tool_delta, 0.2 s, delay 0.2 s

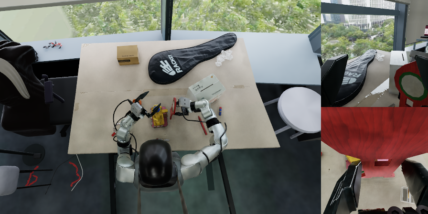R 72 925 313, -86 51 3, 4 2 100, 48. L -39 779 316, 72 -20 67, 68 3 -73, 80. Camera 1039, 0 94 33, 100 0 0

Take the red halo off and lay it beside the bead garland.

R531450474509486497457 L478479506494486472501
